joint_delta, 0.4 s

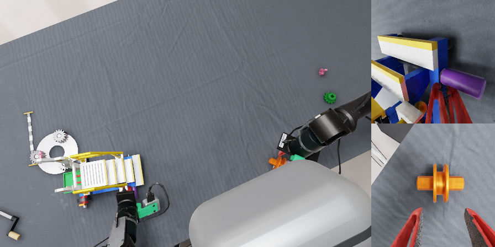R joints 12 116 -24 -25 -84 -36, 173 -252 93, -11 13 -99, 78 63 -1, 42. L joints 12 121 -33 92 79 16, 292 225 36, 59 -17 -79, -74 28 -61, 0. Camera 217 68 923, 21 -10 -97, -44 -90 0

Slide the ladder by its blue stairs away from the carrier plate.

R500500500500500500499 L498527498500516487500
